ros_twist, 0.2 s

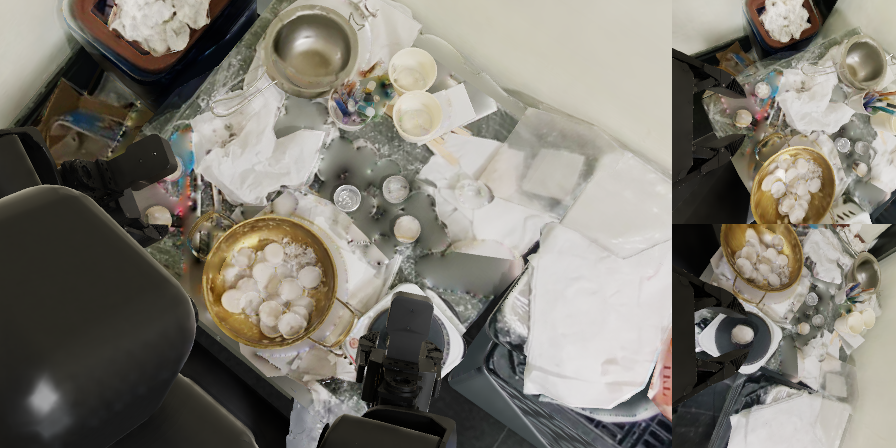R 271 -169 89, 38 22 -90, 50 -87 0, 57. L 201 218 59, 29 -15 -95, -47 -88 0, 63. Camera 133 -174 1351, 16 14 -98, 64 -77 0

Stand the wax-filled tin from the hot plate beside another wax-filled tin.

right_twist: {linear: {x: 0.001, y: -0.003, z: -0.019}, angular: {x: 0.00, y: 0.00, z: 0.00}}
right_gripper: {position: 0.033}
left_twist: {linear: {x: -0.015, y: -0.008, z: -0.038}, angular: {x: 0.09, y: 0.16, z: -0.06}}
left_gripper: {position: 0.057}
